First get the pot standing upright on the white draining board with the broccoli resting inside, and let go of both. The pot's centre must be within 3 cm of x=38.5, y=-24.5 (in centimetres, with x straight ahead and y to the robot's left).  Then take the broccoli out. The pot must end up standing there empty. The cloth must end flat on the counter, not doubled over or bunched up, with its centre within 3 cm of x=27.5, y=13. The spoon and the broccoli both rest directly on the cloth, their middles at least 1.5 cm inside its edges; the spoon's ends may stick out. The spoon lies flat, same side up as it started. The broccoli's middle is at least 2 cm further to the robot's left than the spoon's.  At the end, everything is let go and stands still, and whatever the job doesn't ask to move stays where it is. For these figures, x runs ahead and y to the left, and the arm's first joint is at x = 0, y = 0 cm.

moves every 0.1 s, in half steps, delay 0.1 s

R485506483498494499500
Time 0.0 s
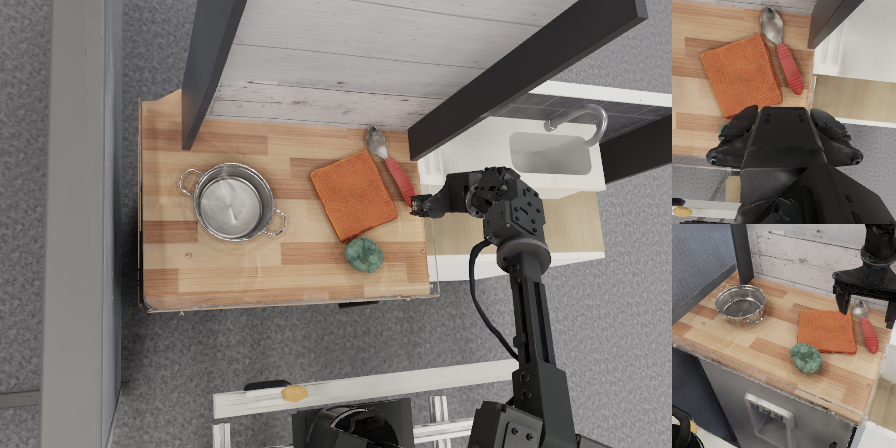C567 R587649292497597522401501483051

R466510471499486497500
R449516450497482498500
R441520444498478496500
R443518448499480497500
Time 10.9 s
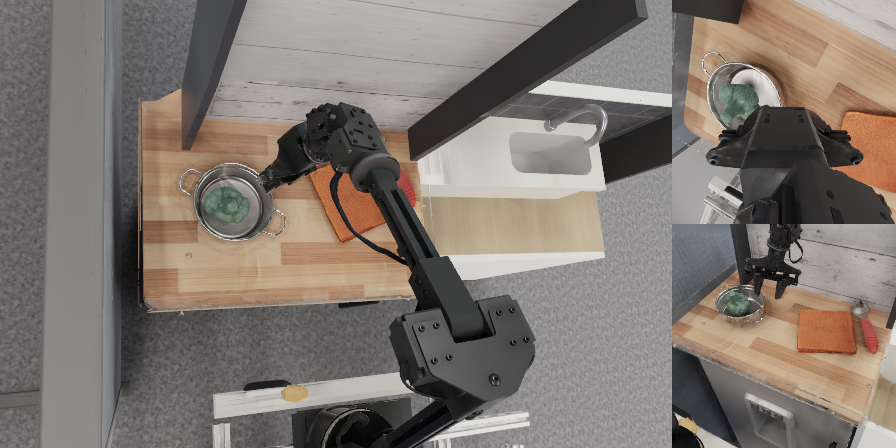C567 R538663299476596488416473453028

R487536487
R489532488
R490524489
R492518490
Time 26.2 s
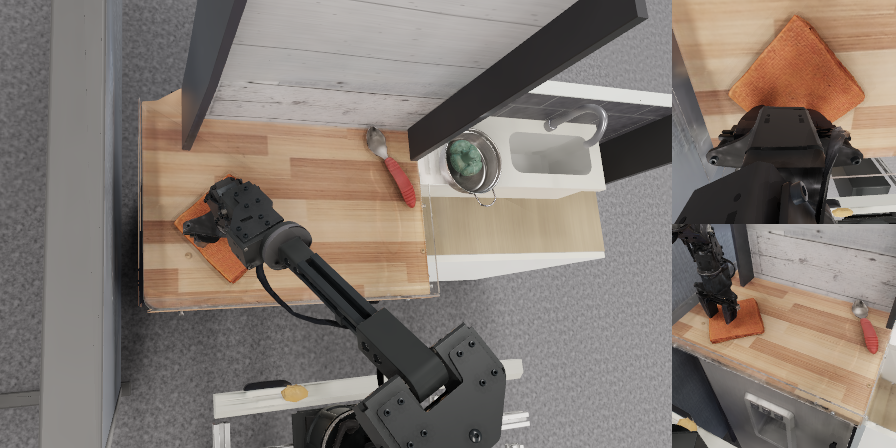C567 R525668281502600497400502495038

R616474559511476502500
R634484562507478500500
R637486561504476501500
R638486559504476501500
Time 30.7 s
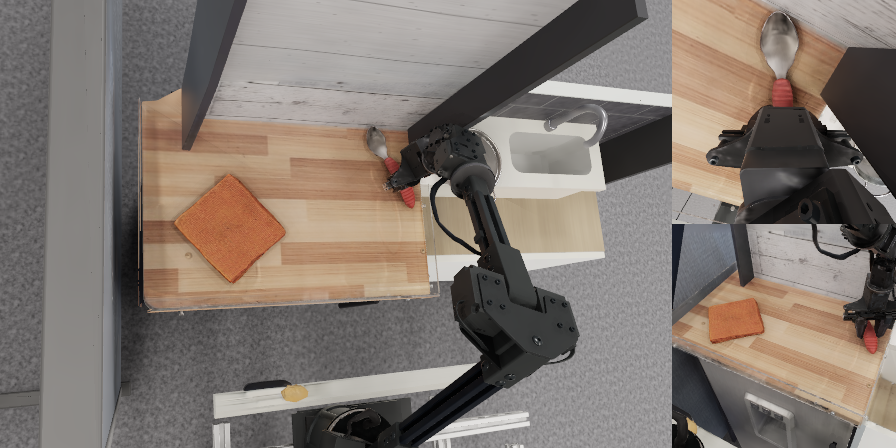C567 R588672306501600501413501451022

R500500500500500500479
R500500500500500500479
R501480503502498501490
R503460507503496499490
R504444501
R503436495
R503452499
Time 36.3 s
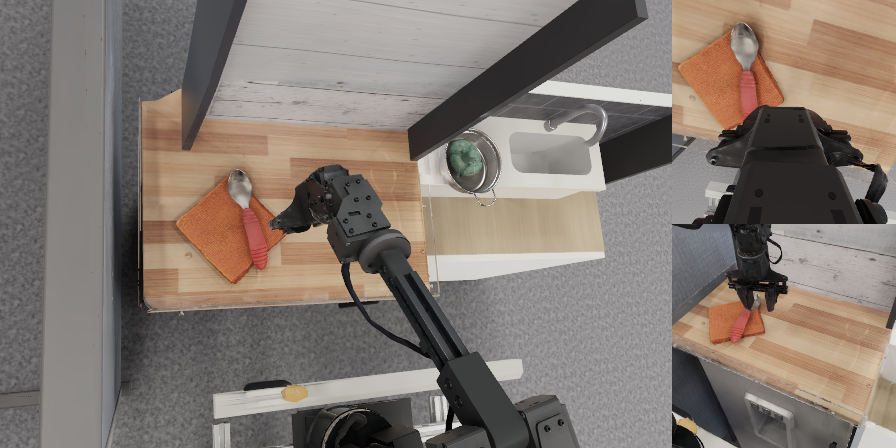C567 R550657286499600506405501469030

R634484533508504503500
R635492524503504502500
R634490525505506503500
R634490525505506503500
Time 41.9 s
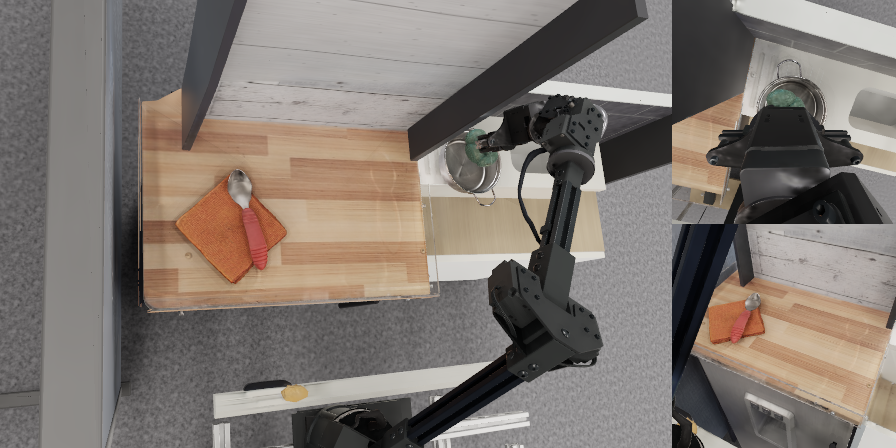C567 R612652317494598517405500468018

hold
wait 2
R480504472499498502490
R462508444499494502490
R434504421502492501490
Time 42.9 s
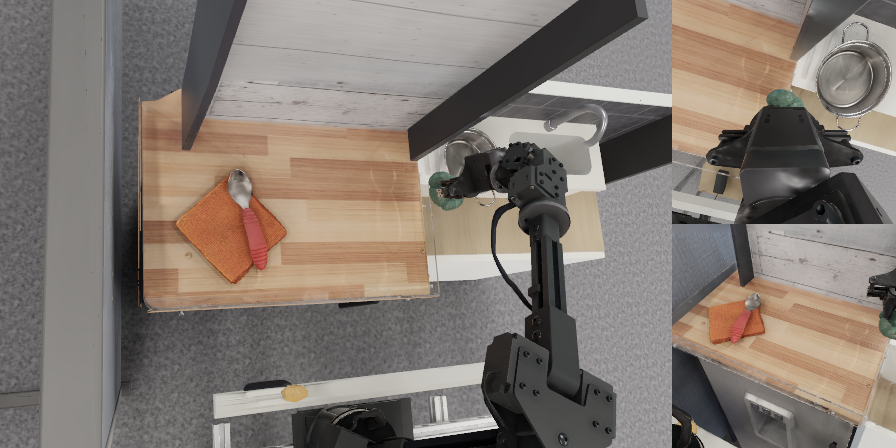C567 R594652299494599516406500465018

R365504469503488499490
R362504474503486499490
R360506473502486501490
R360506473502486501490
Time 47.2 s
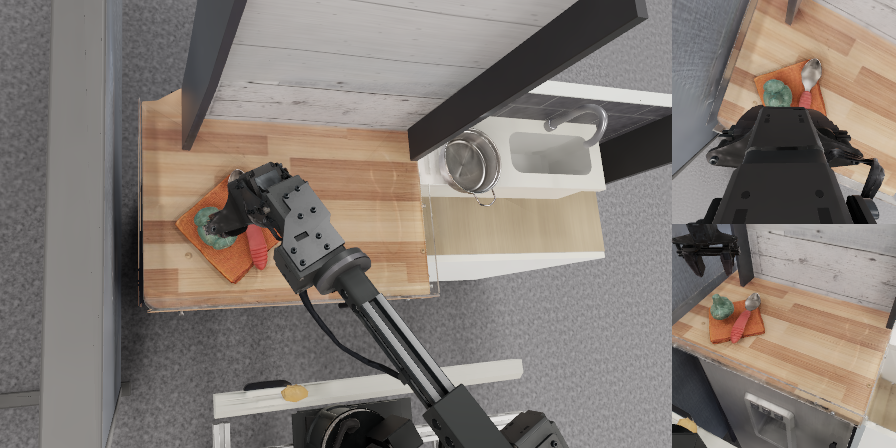C567 R523646283492598515412500452040

hold
hold
hold
hold
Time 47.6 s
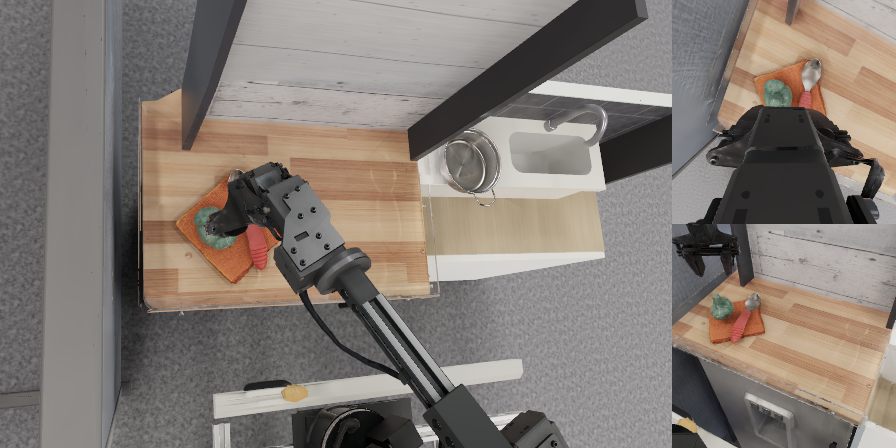C567 R523645283492598515412500452040

hold
hold
hold
hold
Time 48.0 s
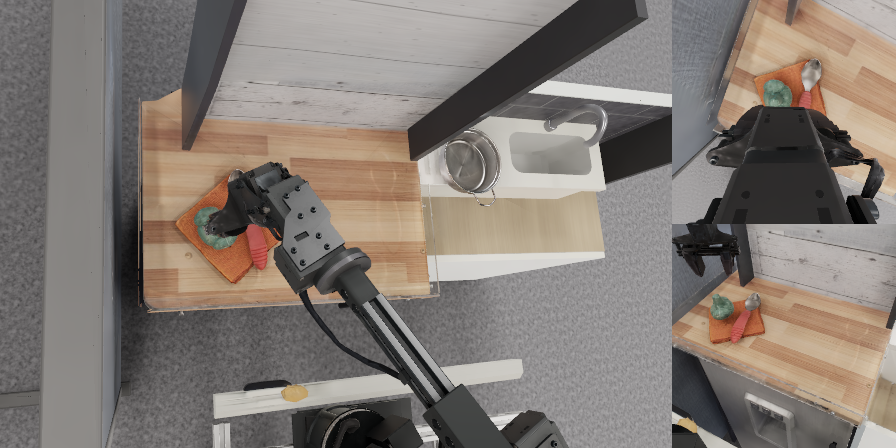C567 R523645283491598515412500452040

done
